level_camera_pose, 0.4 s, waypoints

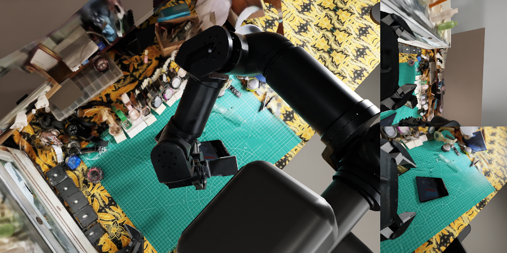R 31 974 83, 21 95 25, 17 21 -96, 107. L -203 772 -106, -56 28 78, 81 -1 58, 107. Camera 1048, 0 98 20, 100 0 0
R508743271521595525517521404107 L449693224444528578581499558107

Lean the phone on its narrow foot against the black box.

R514745276537591517541500409106
